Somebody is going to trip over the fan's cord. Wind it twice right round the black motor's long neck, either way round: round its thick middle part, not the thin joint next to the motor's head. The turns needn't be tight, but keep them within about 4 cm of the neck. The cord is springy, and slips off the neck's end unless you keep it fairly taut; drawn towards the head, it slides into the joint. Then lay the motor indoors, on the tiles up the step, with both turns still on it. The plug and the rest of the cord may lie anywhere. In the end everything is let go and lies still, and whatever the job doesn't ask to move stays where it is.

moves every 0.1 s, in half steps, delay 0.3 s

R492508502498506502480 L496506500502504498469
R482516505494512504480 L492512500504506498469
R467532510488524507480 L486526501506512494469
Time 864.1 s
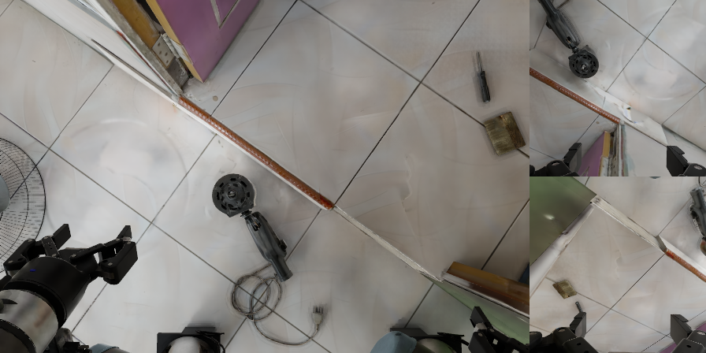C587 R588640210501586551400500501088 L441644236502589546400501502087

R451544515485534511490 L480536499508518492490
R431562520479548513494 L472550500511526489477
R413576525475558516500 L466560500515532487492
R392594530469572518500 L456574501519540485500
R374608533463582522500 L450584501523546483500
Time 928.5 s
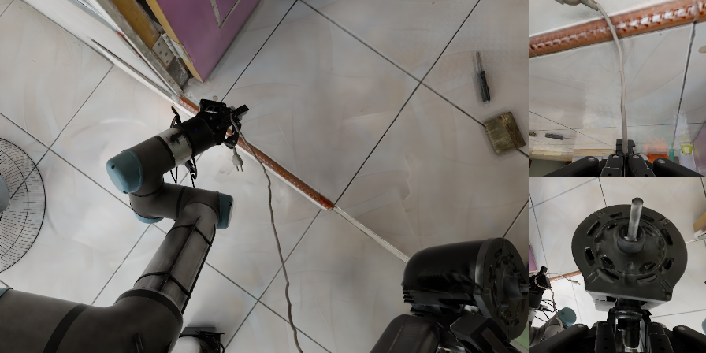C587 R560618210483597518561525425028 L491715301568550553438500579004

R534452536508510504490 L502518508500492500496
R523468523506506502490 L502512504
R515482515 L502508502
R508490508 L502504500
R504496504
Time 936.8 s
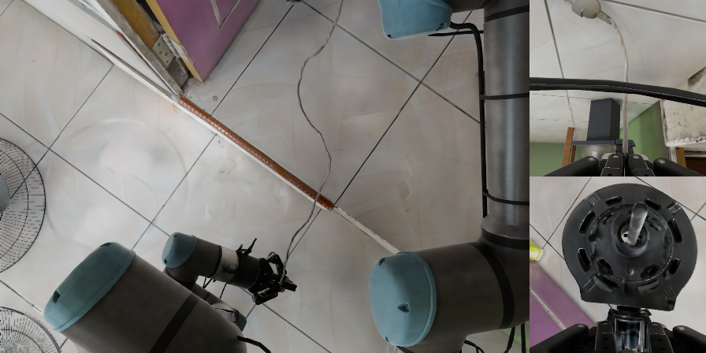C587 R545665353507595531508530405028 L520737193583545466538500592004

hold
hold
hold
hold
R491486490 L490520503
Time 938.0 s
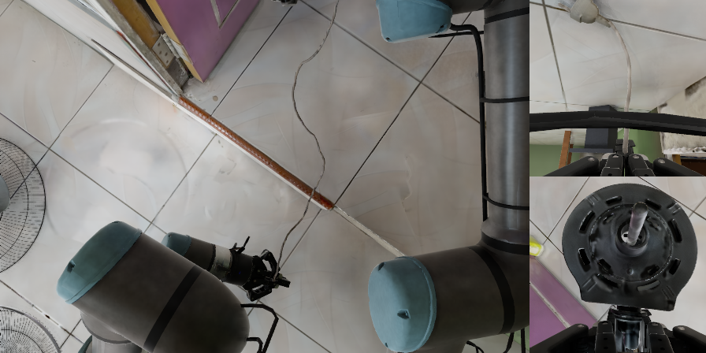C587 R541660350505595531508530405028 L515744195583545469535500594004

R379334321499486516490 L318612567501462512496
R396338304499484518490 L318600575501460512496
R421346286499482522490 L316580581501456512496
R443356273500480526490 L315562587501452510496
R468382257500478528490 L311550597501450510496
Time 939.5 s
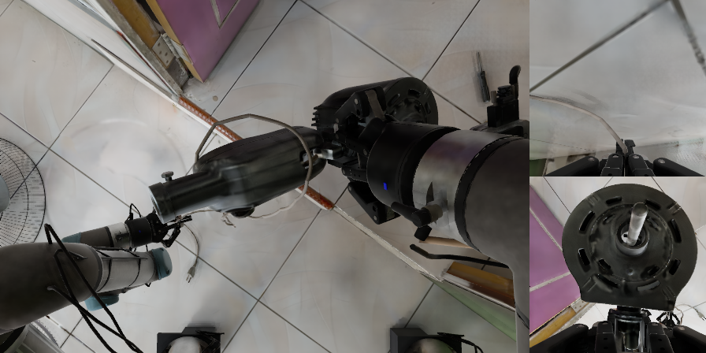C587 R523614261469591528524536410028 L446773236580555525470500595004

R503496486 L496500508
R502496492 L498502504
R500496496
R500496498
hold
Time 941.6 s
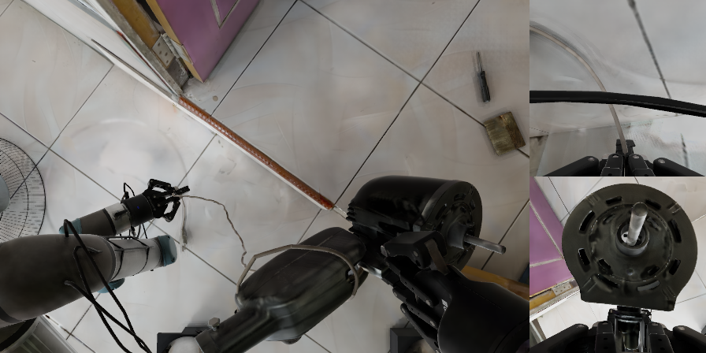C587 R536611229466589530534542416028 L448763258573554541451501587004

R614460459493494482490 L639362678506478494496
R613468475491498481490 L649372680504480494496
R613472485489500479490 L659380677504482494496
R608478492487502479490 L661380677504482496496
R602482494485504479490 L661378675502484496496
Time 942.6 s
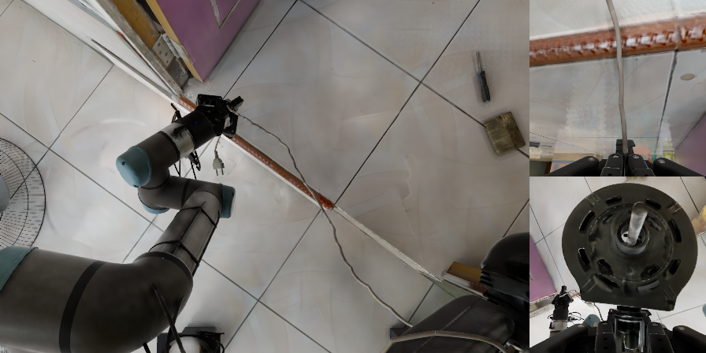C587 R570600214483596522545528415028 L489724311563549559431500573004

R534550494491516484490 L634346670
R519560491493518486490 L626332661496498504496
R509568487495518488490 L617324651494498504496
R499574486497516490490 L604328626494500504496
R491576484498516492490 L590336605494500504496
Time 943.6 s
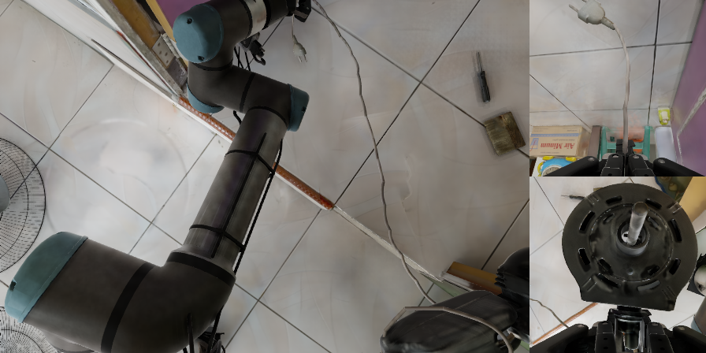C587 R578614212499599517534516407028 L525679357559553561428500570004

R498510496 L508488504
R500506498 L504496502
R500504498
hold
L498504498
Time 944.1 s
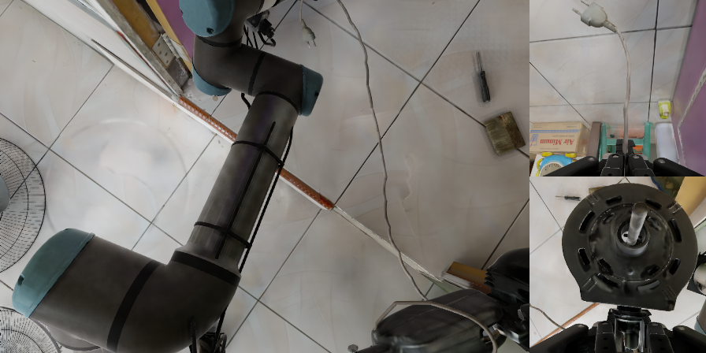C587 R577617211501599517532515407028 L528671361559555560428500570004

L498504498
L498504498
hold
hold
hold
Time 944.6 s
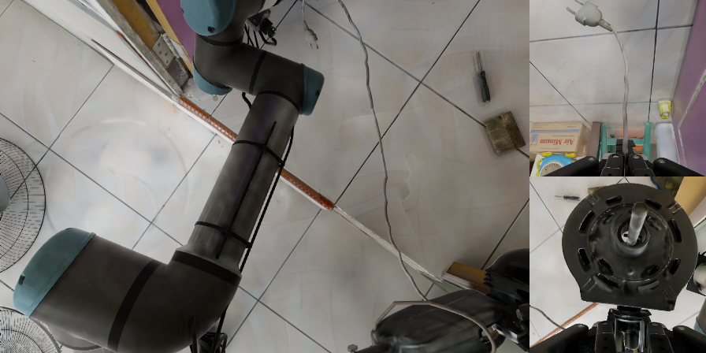C587 R577618211501599516532515406028 L529671361559555560428501570004

hold
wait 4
R494512498500502500490 L506476508500502500496
R490526495500504500490 L513456513500504502496
R475554489500508500490 L523416517498508502496
R465578484500512498490 L531384518498512504496
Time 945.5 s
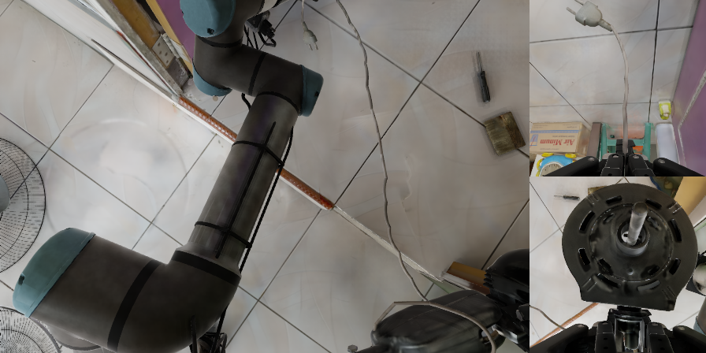C587 R577618211501599516532515406028 L529671360559555560428501570004

R445616479500516498490 L536340504496520504496
R428644474500520498490 L541302486496526504496
R416662477498522498490 L541276455498530502496
R409672479498522496490 L538262430498532502496
R405672486498520496490 L530262396500536498496
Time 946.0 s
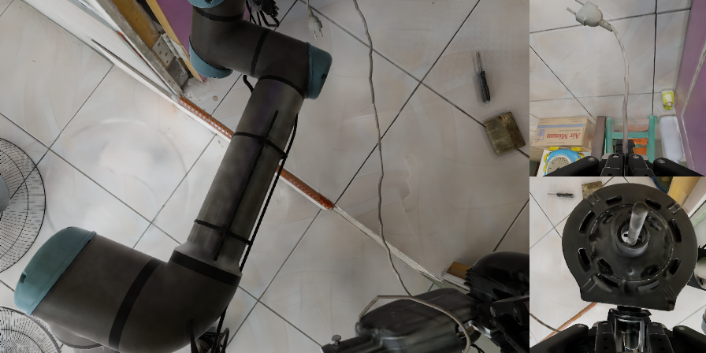C587 R573627210502599516528514405028 L532656363561556556432500573004

R401668490496518496490 L524260368504538496496
R400664502496516496490 L509274341504542494496
R399660512494514496490 L498286322506544492496
R399650524494514496490 L480304303505546490496
R402644534494512494490 L466318292505546490496
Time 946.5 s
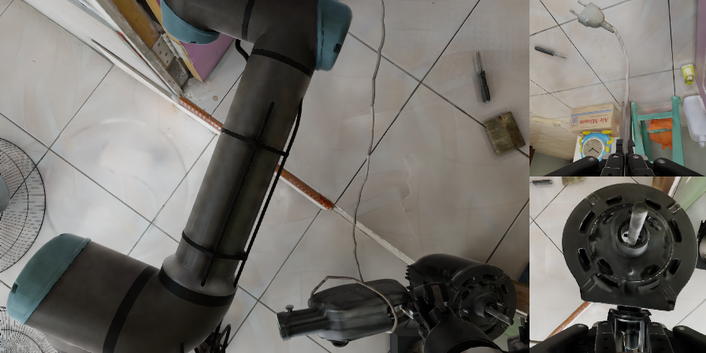C587 R559652207505599514517513402028 L537622352569556545446500584004

R405634546494512494490 L449340279503550490496
R407626556494512494490 L436358271503552490496
R414612563496510494490 L424378262502554492496
R418602569498510494490 L414394259502556494496
R424590577498510492490 L401414253500560496496
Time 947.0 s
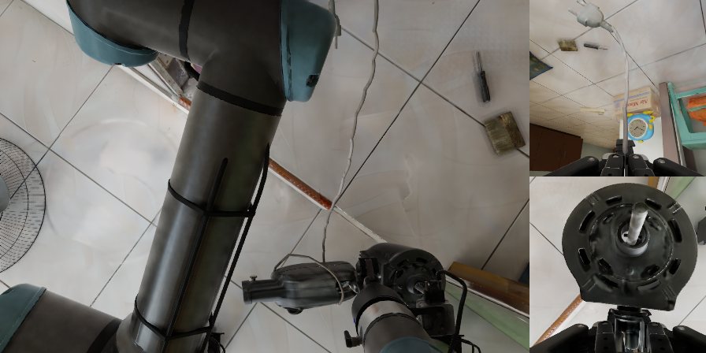C587 R544674212508599510511509401028 L534593322581552528468500595004

R427580584500510492490 L393430252500562498496
R431568590500508492490 L387450250500564498496
R433558594500508494490 L383462248500566496496
R436546598502508494490 L381480245500566496496
R436536602504508494490 L381496243500566494496
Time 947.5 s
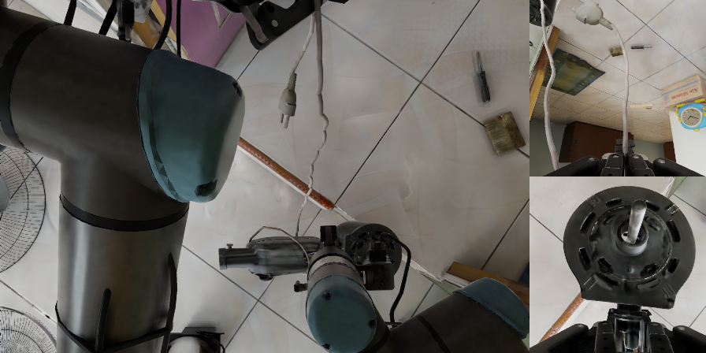C587 R532688223512599508506507400028 L520578286586550502498500600004

R434524606504510496490 L390518238500564492496
R430514610504510498490 L398534234498560492496
R425502615504512500490 L408558235498554492496
R421492615504512502490 L417580240498548494496
R419480615502514504490 L425608254498540496496
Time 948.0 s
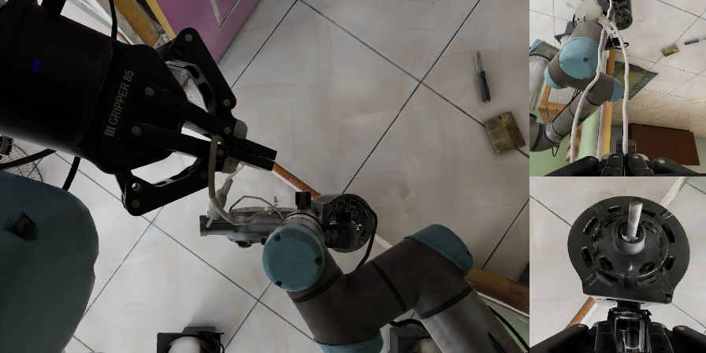C587 R522695238515598508501508400028 L503576249583549473531500595004

R419470615500514506490 L430630266500532498496
R420456611498514508490 L435658283500522502496
R422444609497512510490 L438680299502514504496
R434440598495510510490 L446684335502506506496
R443438586493508510490 L454682364504502506496
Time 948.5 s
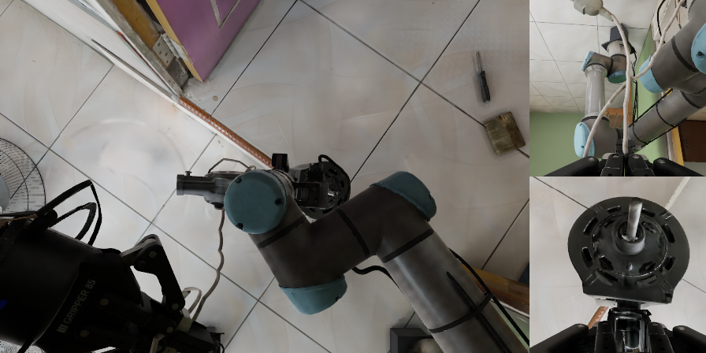C587 R510693255515599508495509401028 L490588211575547454553500585004

R456446567495506510490 L464656402502498504496
R467454550494504508490 L474630429
R480468533496502506490 L481590455
R489480521 L488556475
R495490510 L493532486
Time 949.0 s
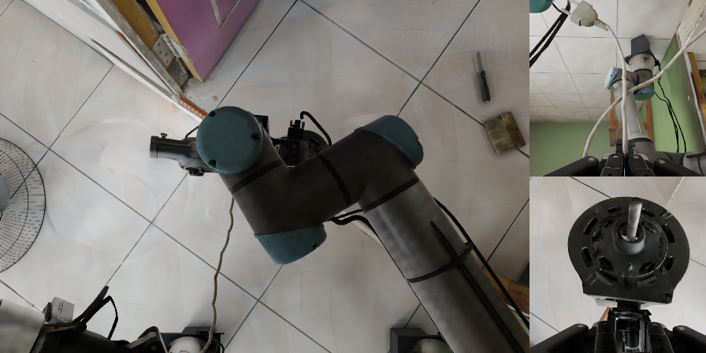C587 R500684269510599505490506401028 L482614187572549452556500583004

R498496506 L498516494
L500508498
L500506500
hold
hold
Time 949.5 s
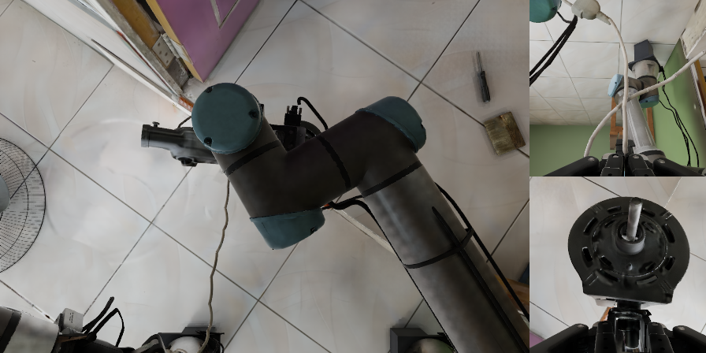C587 R498681272507600504489505401028 L481622182573550452555500584004

hold
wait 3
R498492506 L492518494500498502496
R495484512 L481538491
R491466525498498504490 L465578486502492502496
R488452535496496506490 L453612483502488502496
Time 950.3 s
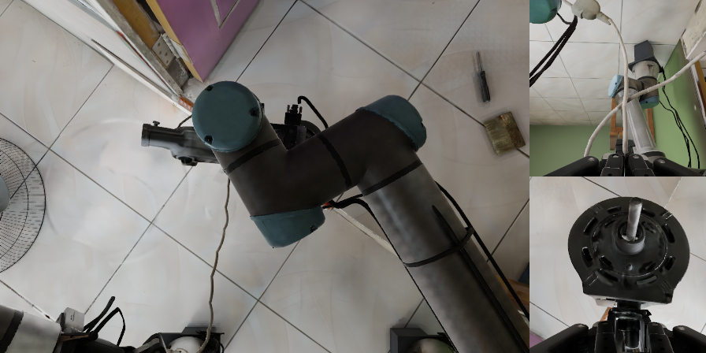C587 R498681272507600504489505401028 L481623182572550452555500583004

R486432543492490508490 L437662490502484502496
R485416549492488508490 L428700498502480500496
R485404545493482510490 L433730518500478500496
R486394539493480510490 L440748536500476498496
R488394529493476510490 L456752563498476494496
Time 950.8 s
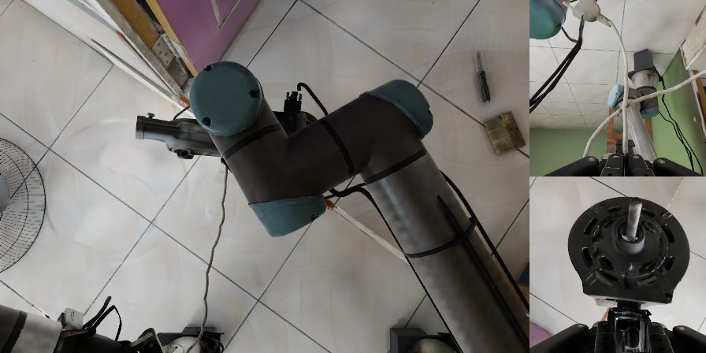C587 R497676276505600503491503401028 L475636181574551456551500586004

R489394521495474510490 L467752588496476492496
R492398506496470508490 L477740618495476488496
R496404496498468508490 L482728639493476484496
R501416482501464510490 L484708665493478480496
R506424472501462510490 L485692685493478478496
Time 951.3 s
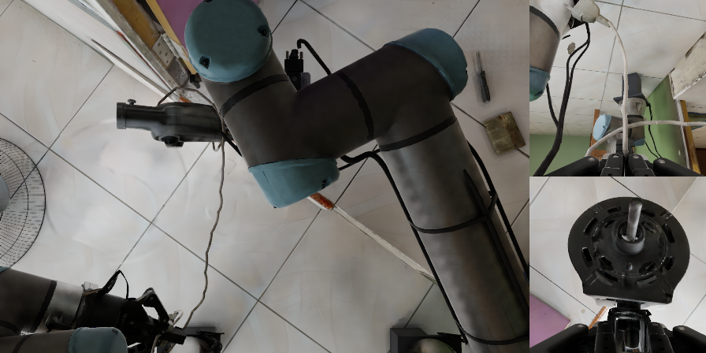C587 R495661282500600499501499400028 L467672189579549465541500591004

R516442461505456512490 L480666708493482478496
R523450451507454514490 L477644726495484478496
R535476440509448514490 L468610742495486482496
R542498433513444513490 L463582755497488486496
R544520429513444513490 L458548739498490492496
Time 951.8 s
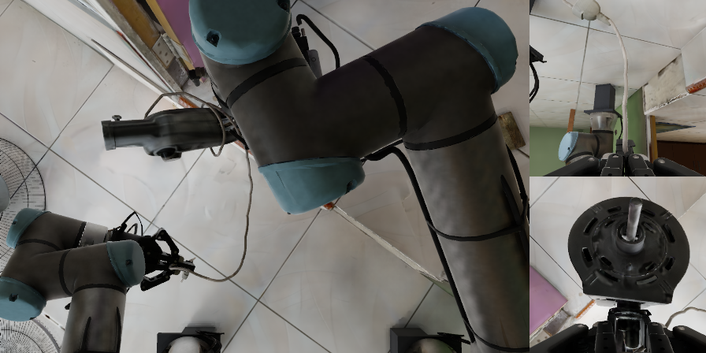C587 R495649279496600499520500402028 L465703214587540472530500595004

R544538429513446511490 L453520719500490496496
R534544436512456507490 L456500675500492500496
R527544444510464505490 L460490639500492504496
R518532461508478504490 L471488590500494504496
R511518475504486502490 L481492555
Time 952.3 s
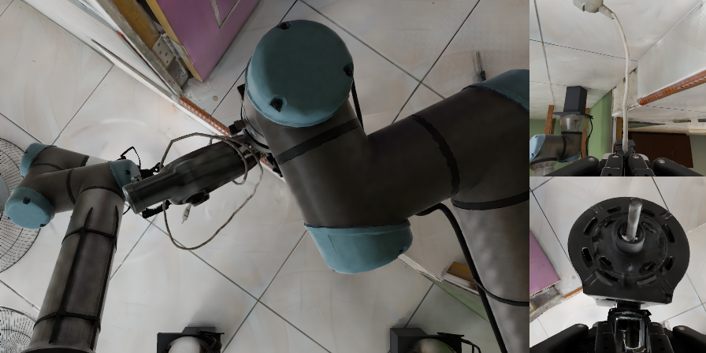C587 R501650270489599502547507412028 L459714250591534477525500597004

R505508486502492502490 L490494529
R502502492 L493498514
R500498496 L496498506
L498500502
hold
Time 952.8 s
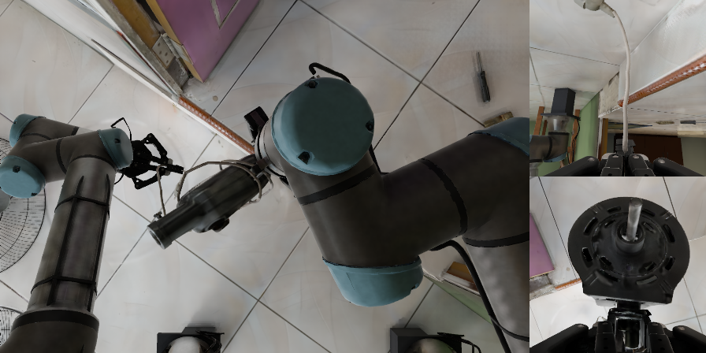C587 R504654264487599504557511418028 L455712264591535479522500598004

hold
hold
hold
hold
hold
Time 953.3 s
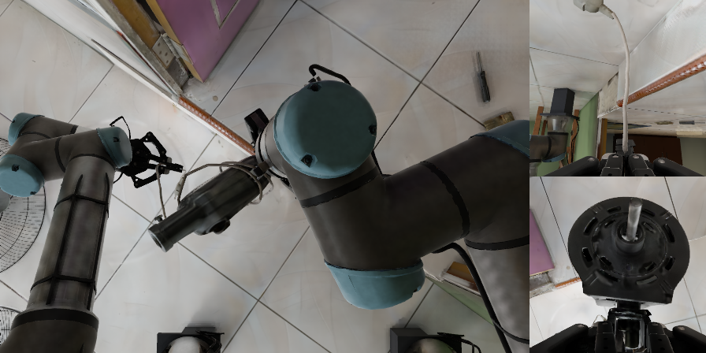C587 R504654264487599504558511419028 L455712264591536480522500598004

R500498504500504498490 L489508487
R500498508500506496490 L480516471502502502496
R501498516498512494490 L461530444502504504496
R499498522496514492490 L445542419502504508496
R500498526494518492490 L434550402502504508496
R498496530494520492490 L425556390505504510496
R498496530494520492490 L423560384505504510496
R498496532493520490490 L421560382505506510496
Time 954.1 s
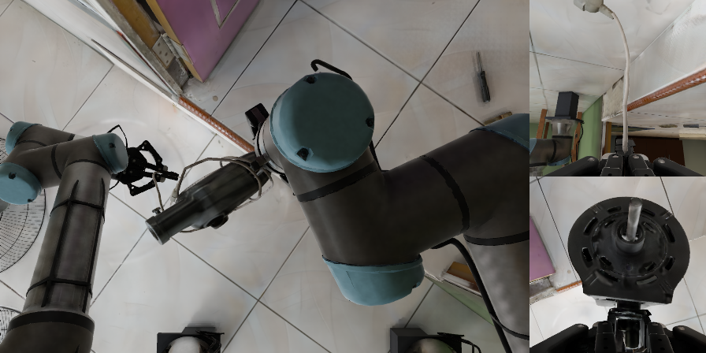C587 R504653266488599504554510416028 L451716259591537479523500597004

R498496532493520490490 L421562380503506512496
R498496532491520490490 L421562380503506512496
R498498530493520490490 L425558388503504510496
R500498526494518492490 L430554396503504510496
R499500524494516492490 L441546411502504508496
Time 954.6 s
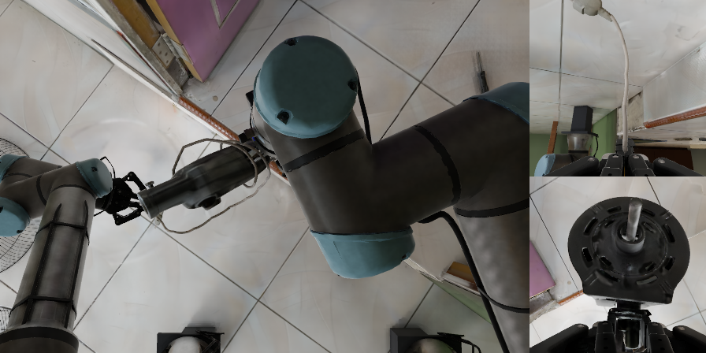C587 R504652271493600502545505411028 L439725241588542477525500597004

R499500520496514494490 L447538423502504508496
R499500516496510494490 L460530440502502506496
R499502512496508496490 L469522454
R500502508498506496490 L480514471
R500504504 L487508483
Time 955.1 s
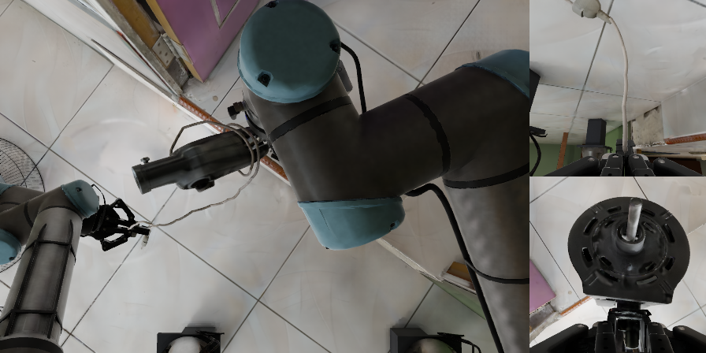C587 R504651275497600500537501407028 L429733227585546476527500596004

R500504502 L491502490
R500504500 L496500496
R498506500
R498504500
R498504500
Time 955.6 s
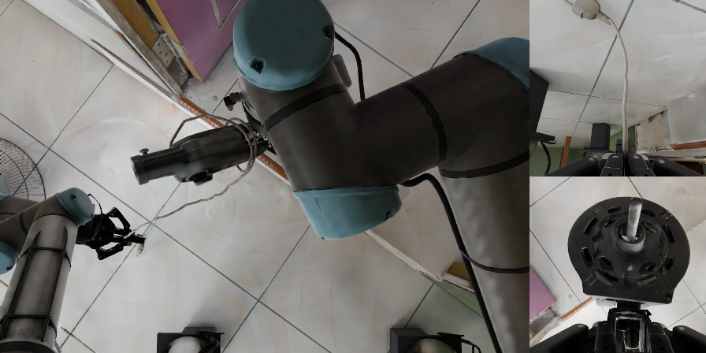C587 R504650276498600499534500406028 L426735222585547476527500596004

hold
hold
hold
hold
hold
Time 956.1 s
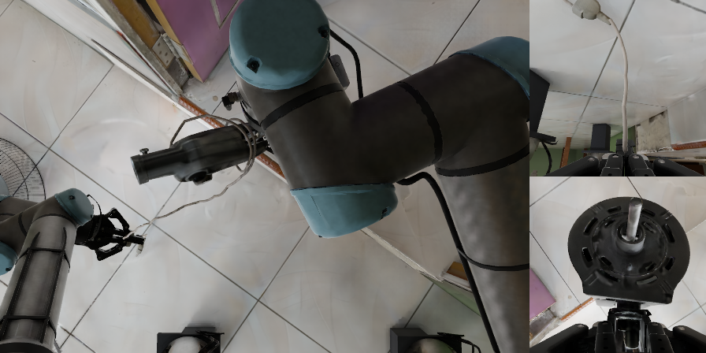C587 R504651276499600499534499406028 L426735222585548476527500596004

hold
hold
hold
hold
hold
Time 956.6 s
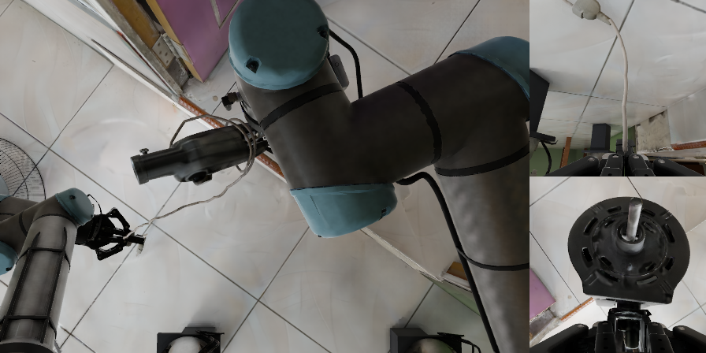C587 R504651276499600499534499406028 L426735222585547476527500596004

L492502496
L486504493
L473510488
L461514480
L457516479
L457514479
L461514480
L467512484
L475510487
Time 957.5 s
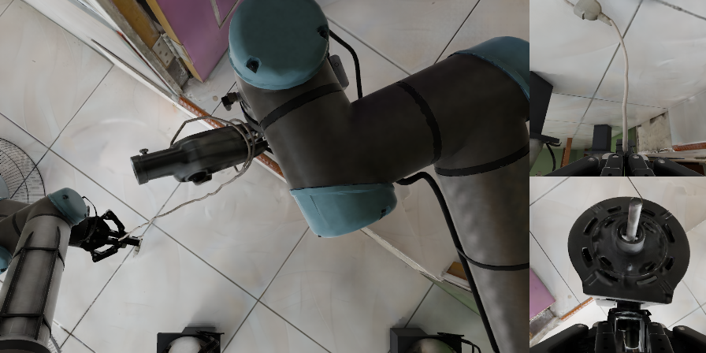C587 R504651276498600499534499406028 L422736220585547476527500596004

L483508489
L490506493
L494504494
L496504494
R504498502 L496504494
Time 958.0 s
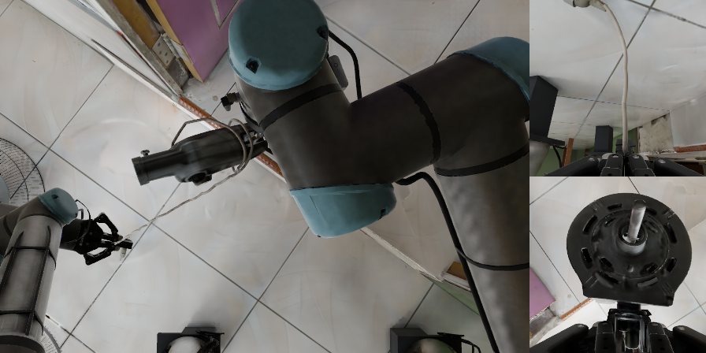C587 R503651276498600498534499406028 L418737219585547477527500596004

R504498502 L496504496
L496504496
L496504496
R504498502 L498504496
R504498502 L498504496
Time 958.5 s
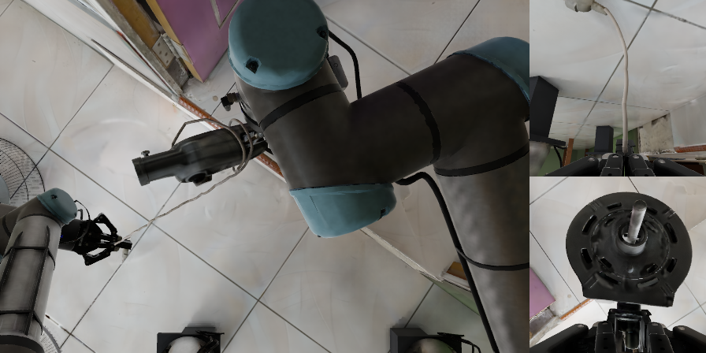C587 R503651276498600498534499406028 L418737219585547476527500596004

R504498502 L498504496
R504498502 L498504496
R504498502 L498504496
R504498502 L498504496
R502496502 L498504496
R503498510500502500490 L503496478500504502496
R503500520500504500490 L508488461500508502496
R502512540500512500490 L534480434498520500496
R502526560502516500490 L559476412498532500496
R501550582502524500490 L600460392498550496496
R498570598502530500490 L631446378498564494496
R500580594502528500490 L615404373500562496496
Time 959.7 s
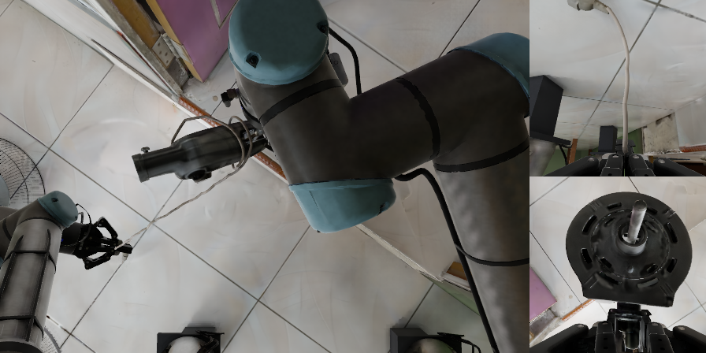C587 R503651277498600498533499406028 L418736216584548475529500596004

R503584584502528498490 L587364371502556500496
R506582566500524498490 L553328381502544504496
R509580552500520498490 L530304390504536506496
R510582535500518500490 L522286405504530506496
R510584525502514500490 L519276417504526506496
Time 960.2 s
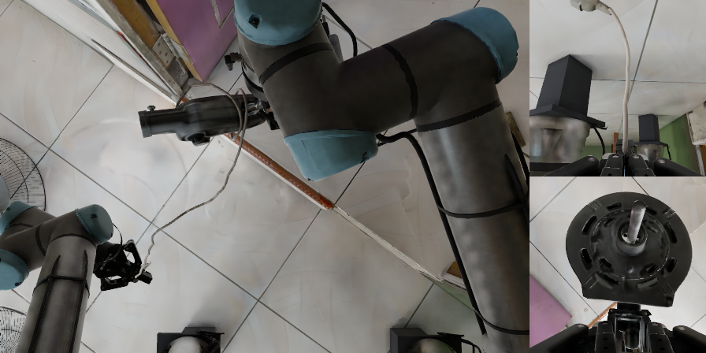C587 R503660289498600500521500402028 L434727200575546452554500584004

R509584514502514500490 L522270437504522504496
R508584506502512500490 L527266452504518504496
R508580494504512500490 L534264468502516502496
R507580484506510500490 L541262480502514502496
R506580472506508500490 L552262497500510500496
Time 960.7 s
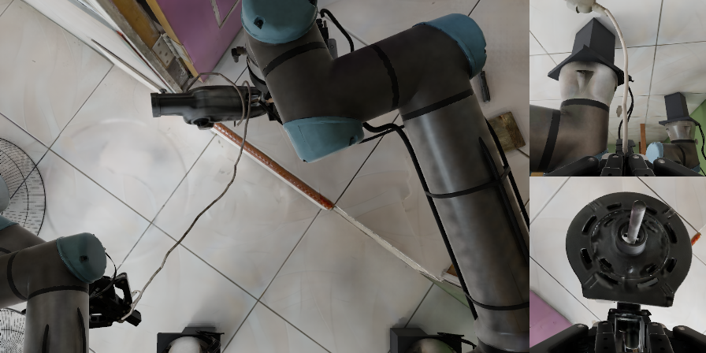C587 R505672295499600501511501401028 L438696185564549441567500574004

R506578464508508500490 L559264511
R507576449508506500490 L570268524
R508574437508506500490 L576272536498498498496
R510566433508504500490 L575294542
R510558433508502500490 L571318548498494498496
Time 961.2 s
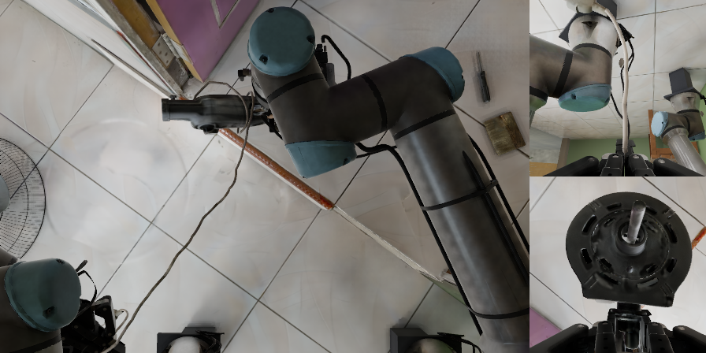C587 R506685293499600504505504400028 L445657183559550437573500569004

R509544441506502500490 L559356545496492498496
R507534449 L549388541498492498496
R506522464 L532426528498494498496
R503514478 L519456519
R501506486 L511476511
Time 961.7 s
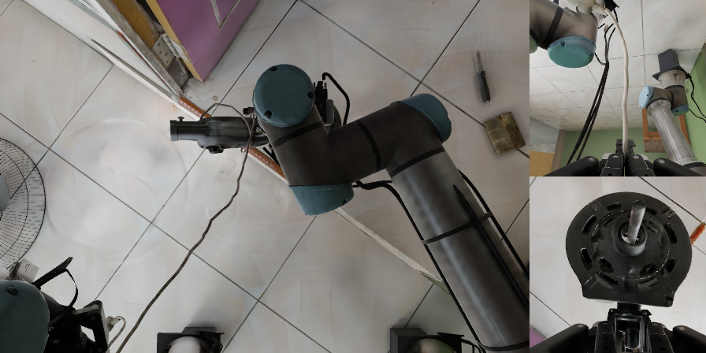C587 R508695284499600507503508400028 L456627189561549438571500570004

R500502494 L504490506
R500500496 L502496504
hold
hold
hold
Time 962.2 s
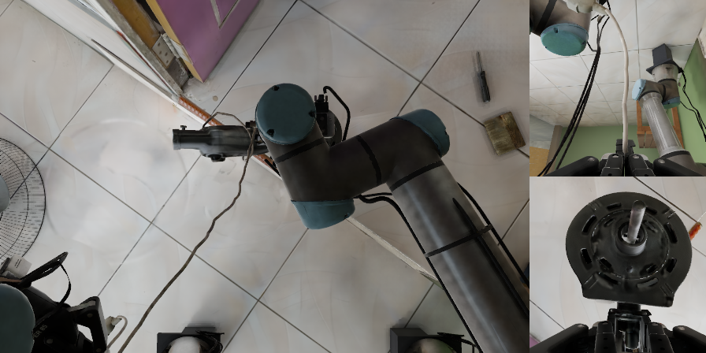C587 R508697281499600508503508400028 L459620192563548439570500572004

hold
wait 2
R497496510 L491518488500502500496
R495490520 L483536477500504500496
R492478535498498500490 L467566456502506502496
R491472547 L456592436502506502496
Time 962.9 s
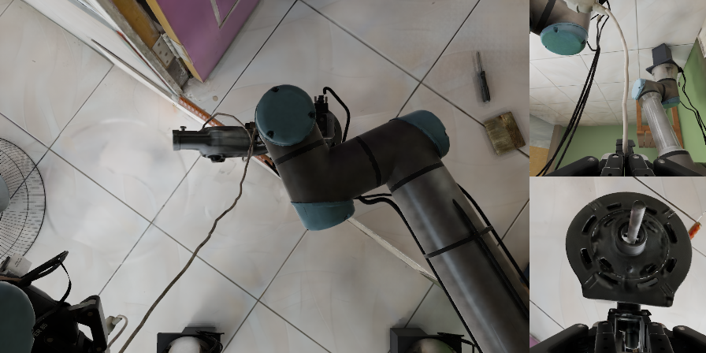C587 R508697280499600508503508400028 L459620192563548439570500572004

R490458561494498500490 L442638427504506502496
R490446571492498500490 L429674422504506504496
R492436567490496501490 L426708432
R494430560490496501490 L427730444
R495424550490494501490 L434744464500498500496
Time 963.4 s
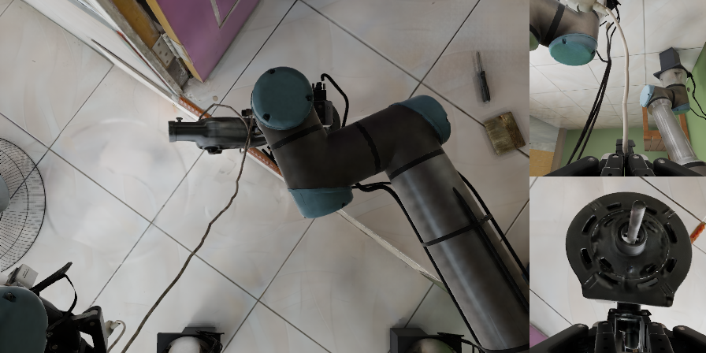C587 R507693285499600508504508400028 L454631186561549437572500570004

R496422540492492500490 L439752480500494500496
R496420528492490500490 L450756497500490498496
R495420518494490500490 L459760512498486498496
R494420506494488500490 L468758532498484498496
R494420498496488500490 L475756550496482496496
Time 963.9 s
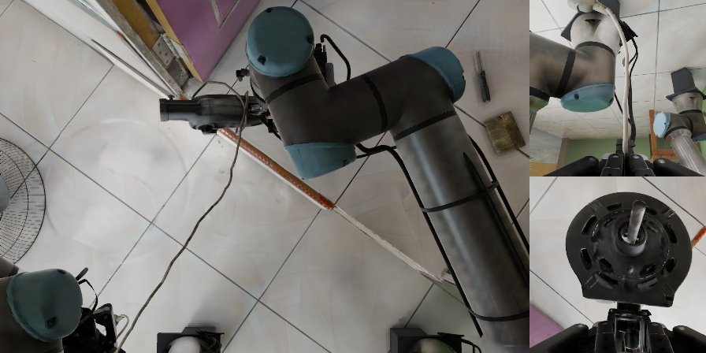C587 R505681294499600503506503400028 L443666179560550438572500569004

R493422486496486500490 L482750571496478494496
R493424476498484500490 L487744589496476494496
R492430464498482500490 L488736611494474492496
R489434453498482500490 L489730625493472490496
R490436440500480502490 L489716647493472490496
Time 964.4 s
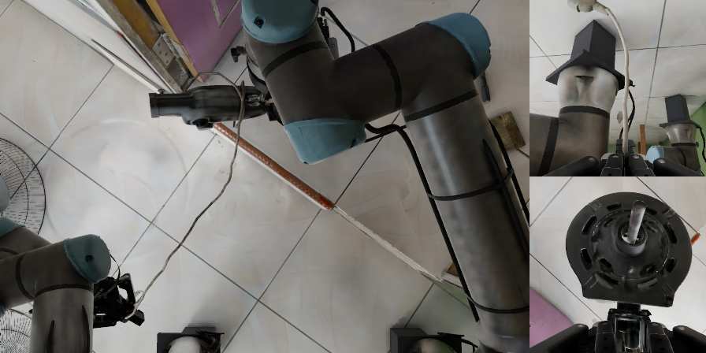C587 R504669295498600501512501401028 L438704185566548442566500575004

R492438430500478502490 L488704665493470488496
R495452418500474502490 L481684687493470488496
R497466408500472502490 L476666704493470488496
R502480396500470502490 L469630722493468490496
R507492387502466502490 L464598737495468490496
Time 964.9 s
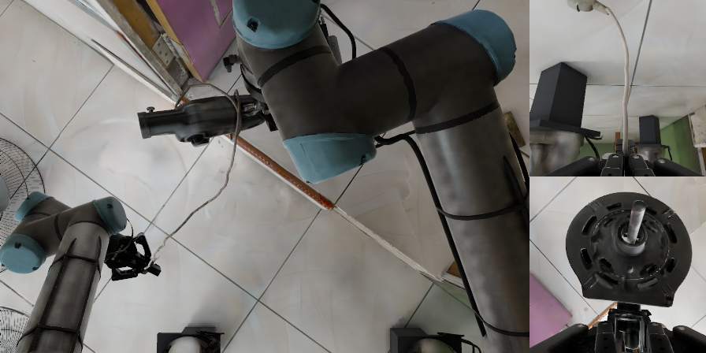C587 R503659288498600500522501403028 L436738205576543451554500584004

R513512379502466502490 L458548747496468494496
R519528375502464500490 L455508753498468494496
R521540385500466500490 L455470727498470498496
R522548397500470500490 L458444701500472498496
R519544419500476500490 L465436656500478500496
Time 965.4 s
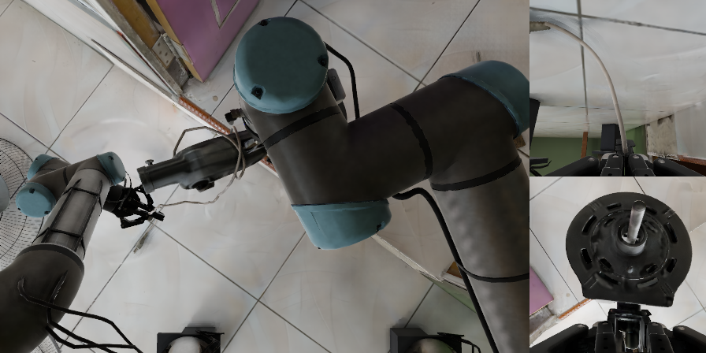C587 R504656272497600501538502407028 L432756239585538463540500592004

R516540435500482500490 L473434620500482500496
R510528457500488500490 L483452577500488502496
R506518474500492500490 L489468547500492500496
R503510486 L493482524
R502506494 L497490514
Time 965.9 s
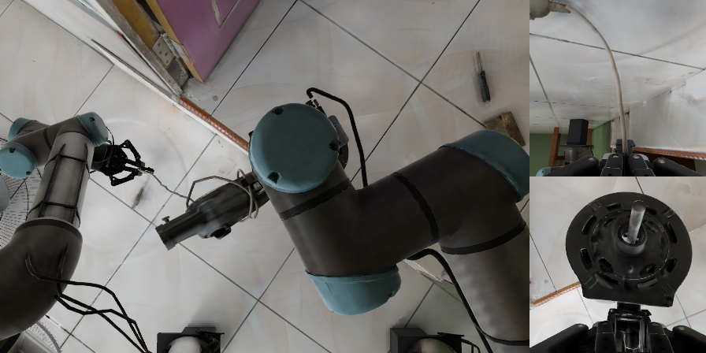C587 R506662258497600500551502414028 L426749267589537474528500596004

R500502496 L498494508
L498498504
hold
hold
hold
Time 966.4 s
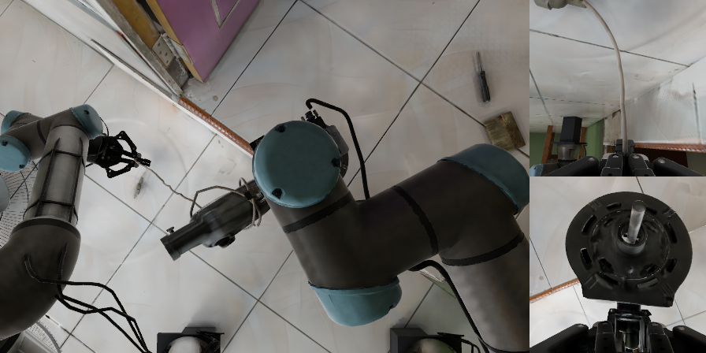C587 R507664255497600500553502415028 L426746271590537476525500597004

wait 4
R502508494 L503486516500498502496
R505514486500496498490 L506472532500496502496
R506528472500494498490 L512442561500490504496
R508538461500490498490 L517412585502486506496
R509554451500486498490 L528368607502480508496
R509566443500484496490 L539334622503476512496
R507576444500484496490 L551304621503472514496
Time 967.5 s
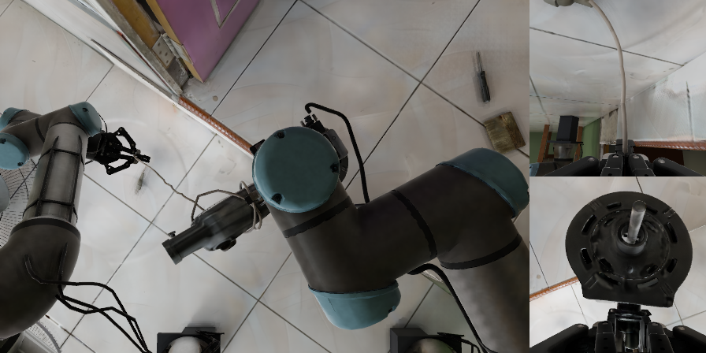C587 R507665253497600500554501416028 L426743275590537478523501597004

R503582444500486496490 L561282615503468516496
R497586456500488496490 L565266590503466516496
R494590466500490496490 L568254570503464518496
R489590479500492496490 L576250538501462516496
R483588489500494496490 L583248515501460514496
